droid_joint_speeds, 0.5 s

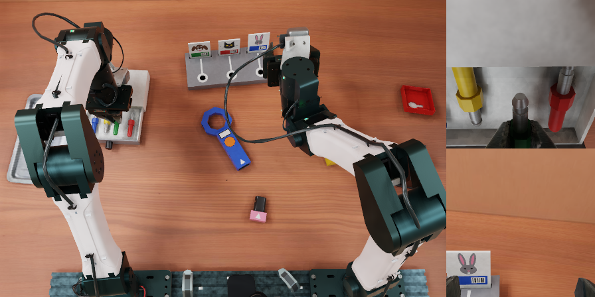R joints 22 108 56 34 22 2, 506 -113 158, 96 -1 -28, 1 -100 8, 71. L joints 4 129 104 -77 -2 8, 382 289 52, -21 1 -98, -5 -100 0, 14. Camera 22 29 897, 32 1 -95, -1 -100 -1

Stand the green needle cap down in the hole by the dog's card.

[-0.17, -0.20, 0.09, -0.55, -0.14, -0.09, 0.25, -0.45, -0.80, -1.12, 1.21, -0.35, -0.20, 0.91]
